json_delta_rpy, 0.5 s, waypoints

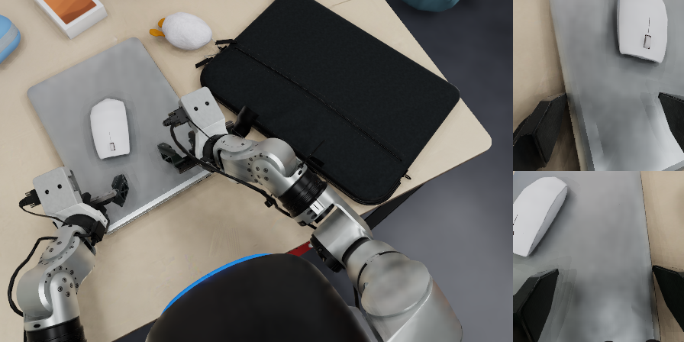R 402 -49 29, 74 30 -60, 16 -95 -27, 80. L 383 109 31, 73 -31 -61, -18 -95 27, 80. Camera 50 1 695, 33 -18 -93, -48 -88 0

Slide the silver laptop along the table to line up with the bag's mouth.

{"right": {"position": {"x": -44.7, "y": 17.3, "z": 3.2}, "rotation": {"roll": 1.8, "pitch": 0.6, "yaw": 5.4}}, "left": {"position": {"x": -47.7, "y": -26.2, "z": 3.5}, "rotation": {"roll": -1.8, "pitch": -0.1, "yaw": -0.8}}}
